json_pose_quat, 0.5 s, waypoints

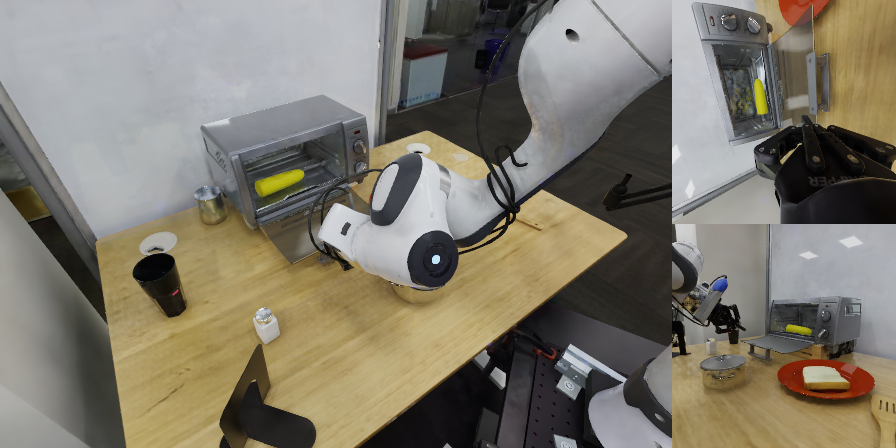R 608 -17 127, 70 -44 -56, -47 31 -83, 0. Camera 324 431 615, 39 -65 -65, -86 -51 0
{"arm": {"position": [0.608, -0.017, 0.127], "rotation": [0.231, -0.423, 0.776, -0.406], "gripper": 0.000}}

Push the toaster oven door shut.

{"arm": {"position": [0.597, 0.026, 0.082], "rotation": [0.219, -0.423, 0.781, -0.404]}}
